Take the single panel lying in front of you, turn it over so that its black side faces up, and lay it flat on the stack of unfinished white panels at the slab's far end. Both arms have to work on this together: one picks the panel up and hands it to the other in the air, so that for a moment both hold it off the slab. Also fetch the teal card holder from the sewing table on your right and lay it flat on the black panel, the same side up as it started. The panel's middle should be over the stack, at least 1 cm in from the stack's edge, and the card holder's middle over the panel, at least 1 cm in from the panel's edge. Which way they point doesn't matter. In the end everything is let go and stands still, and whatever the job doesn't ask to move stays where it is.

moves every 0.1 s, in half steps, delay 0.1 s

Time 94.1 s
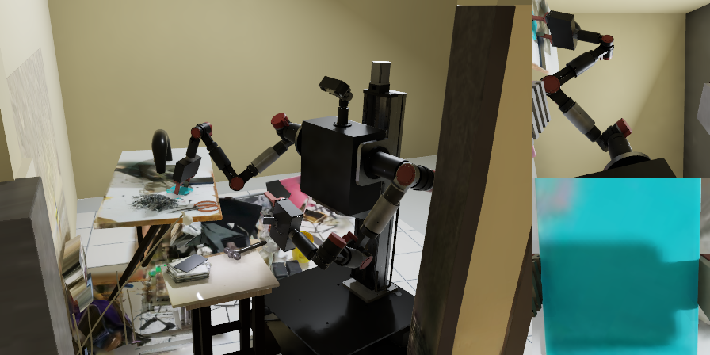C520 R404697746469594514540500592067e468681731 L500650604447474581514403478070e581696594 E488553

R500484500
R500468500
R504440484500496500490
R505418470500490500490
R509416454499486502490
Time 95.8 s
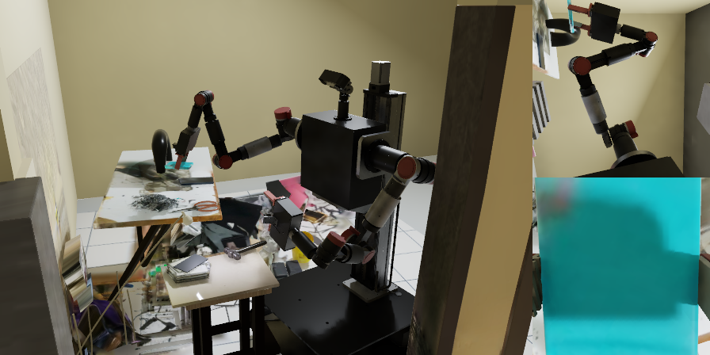C520 R410658721466594505516501599067e457654722 L500650604447474581514403478070e582691594 E488553

hold
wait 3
R496502494e501500496
R487512473504494500490e510502485
R477524442507484498490e520506469
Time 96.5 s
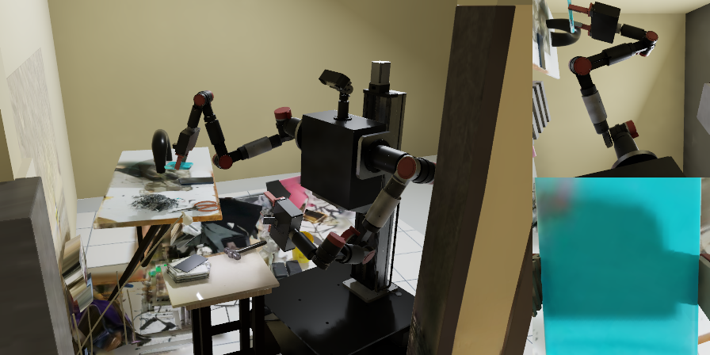C520 R408659720466594506515499599067e459654720 L500650604447474581514404478070e583691594 E488553

R474538411509478499490e532508457
R474554383508472501490e544512448
R483568354506466500490e552512443
R502580329506462500490e560510439
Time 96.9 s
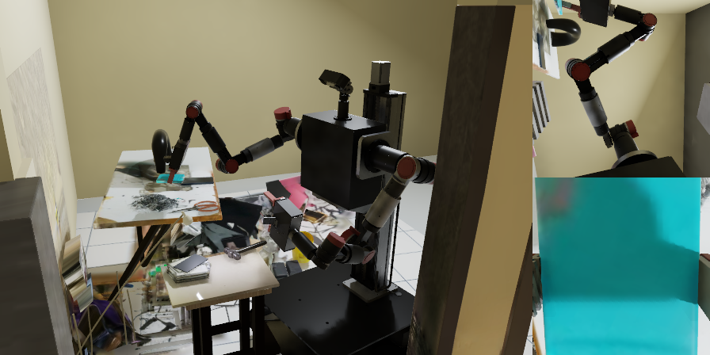C520 R403669699465593506498493600067e465656712 L500650604447474581514403478070e583691594 E488553

R524590310503460499490e566510440
R551596301499460497490e569508443
R576596304496462499490e571508450
R597590316493464497490e570506456
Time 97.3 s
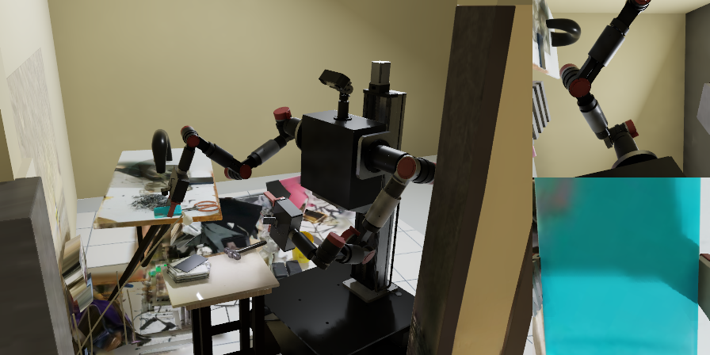C520 R412691653465593495466493594067e480658699 L500650604447474581514403478070e583691595 E488553

R606580342491468495490e564502462
R601566372493474495490e554500472
R583546408494480498490e540498479
R551526447496488499490e524500488
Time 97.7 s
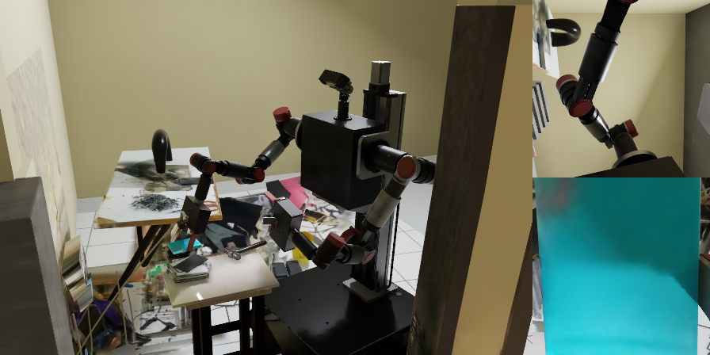C520 R431705627470594484449498586067e491659693 L500650604447474581514403478070e583691595 E488553

R521510480e508498497
R504500495
hold
hold
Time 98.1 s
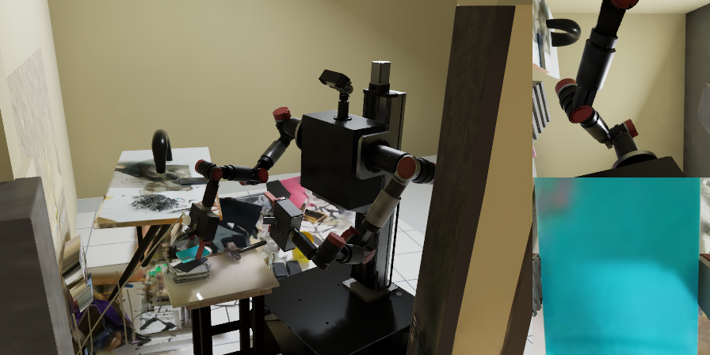C520 R436708622471594482445499584067e494659691 L500650604447474581514403478070e583691595 E488553

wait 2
R500502500
R500506500
R500506500
R500506500
R500508500
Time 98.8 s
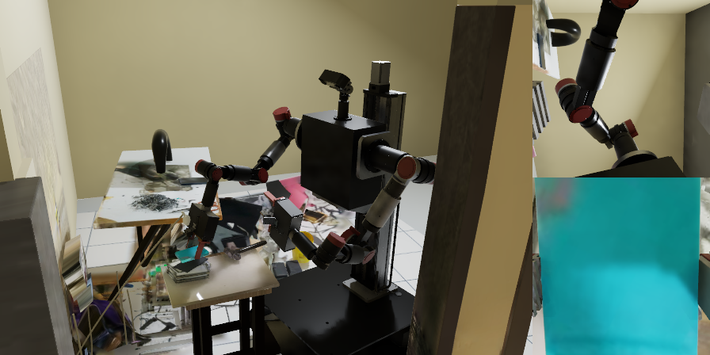C520 R436708621471594481445500584067e494659691 L500650604447474581514403478070e583691595 E488553

R501508498
R500508500
R500506500
R500506500
